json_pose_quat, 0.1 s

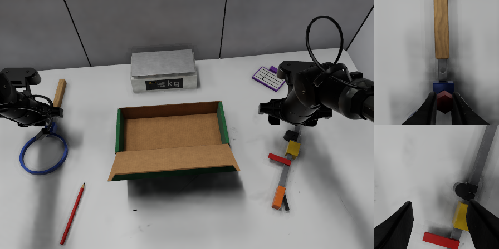R 377 -273 100, 32 -7 -94, -19 -98 1, 49. L 467 301 51, 32 -4 -94, -11 -99 1, 13. Camera 12 -8 677, 54 -6 -84, -10 -99 0
{"right": {"position": [0.377, -0.273, 0.100], "rotation": [0.021, 0.982, -0.093, 0.165], "gripper": 0.049}, "left": {"position": [0.467, 0.301, 0.051], "rotation": [0.012, 0.985, -0.054, 0.165], "gripper": 0.013}}

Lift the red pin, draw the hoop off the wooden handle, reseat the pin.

{"right": {"position": [0.377, -0.273, 0.099], "rotation": [0.021, 0.982, -0.094, 0.165], "gripper": 0.050}, "left": {"position": [0.466, 0.300, 0.037], "rotation": [0.012, 0.984, -0.057, 0.166], "gripper": 0.007}}
